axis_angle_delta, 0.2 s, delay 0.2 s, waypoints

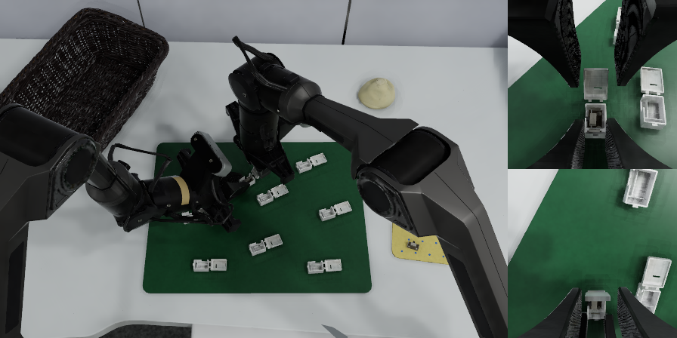R 367 0 44, 0 0 -100, -83 -56 0, 26. L 345 34 18, 46 -67 -58, -83 -56 -1, 15. Camera -120 -2 866, 50 1 -86, 1 -100 -1

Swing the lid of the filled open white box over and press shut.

right position: 0.6 -1.0 -0.5; rotation: 0.47 -0.60 -0.65 0.4; gripper: 2.7
left position: -0.1 0.0 -0.1; rotation: -0.69 0.71 -0.11 0.5; gripper: 1.1
